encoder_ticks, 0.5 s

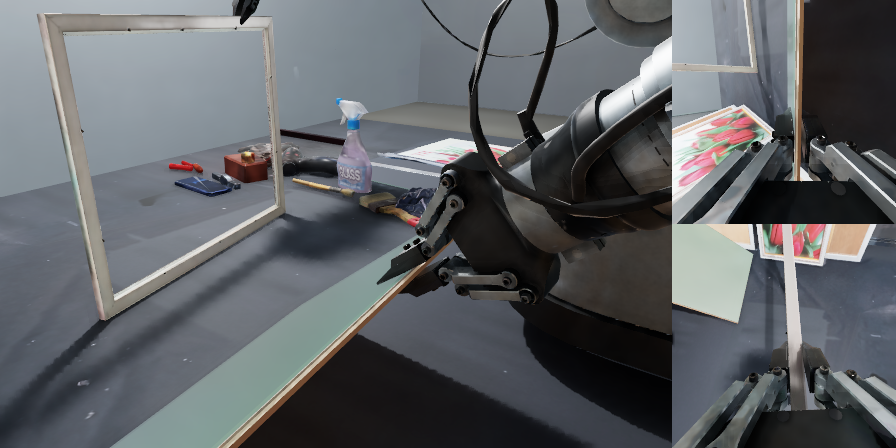R joints 17 80 -63 51 44 -15 -63, 556 150 382, -16 65 -74, 98 20 -3, 14. L joints 84 -7 74 -80 4 -8 -86, 5 543 206, 76 -12 -63, -64 -7 -76, 7. Camera -171 845 383, 56 -75 -36, -80 -60 0
2247,2954,1333,2633,2545,1879,1330,14,3001,1968,2889,1139,2092,1962,1072,7

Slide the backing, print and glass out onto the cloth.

2247,2954,1333,2633,2545,1879,1330,0,3320,1610,2305,1563,2358,1855,1092,6
